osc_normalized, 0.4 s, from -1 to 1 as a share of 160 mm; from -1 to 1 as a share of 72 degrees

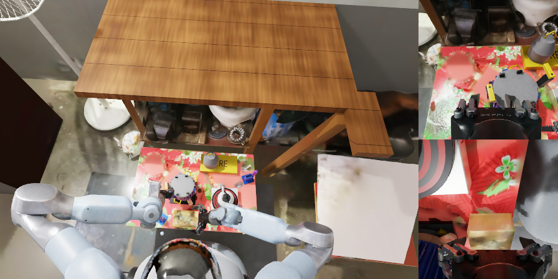R 263 46 35, 1 62 -79, -100 1 0, 103. L 384 171 193, 53 -3 -85, -5 -100 0, 52. Camera 75 -31 1362, 45 1 -89, 6 -100 2

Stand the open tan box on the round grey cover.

[0.002, 0.057, -0.069, 0.000, 0.000, 0.000, -1.00, -0.048, 0.044, 0.103, 0.037, -0.137, -0.397, -1.00]
